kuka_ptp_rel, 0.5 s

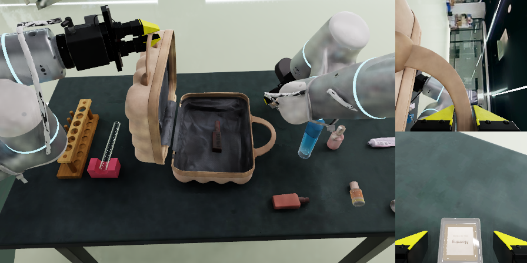R joints 33 -60 -38 93 -11 73 -10, 816 -228 29, 44 25 -86, 49 -87 0, 65. L joints 58 -50 -71 122 13 75 -12, 649 123 376, 35 -94 -2, -2 -3 100, 14. Camera 99 20 699, 65 2 -76, 0 -100 -3

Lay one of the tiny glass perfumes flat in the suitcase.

R: PTP_REL {A1 -0.02, A2 -0.53, A3 -0.20, A4 -0.22, A5 -0.01, A6 0.23, A7 0.42}
R: GRIP(0.0)
L: GRIP(0.0)
